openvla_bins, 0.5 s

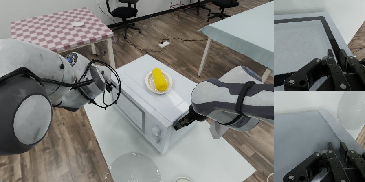R 174 149 701, -41 58 70, -73 25 -63, 19. L -150 -23 910, 26 26 93, -67 -65 37, 19. Camera 826, -3 -71 -70

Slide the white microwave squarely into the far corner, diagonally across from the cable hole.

139 149 127 119 130 128 55 113 142 128 122 123 129 53
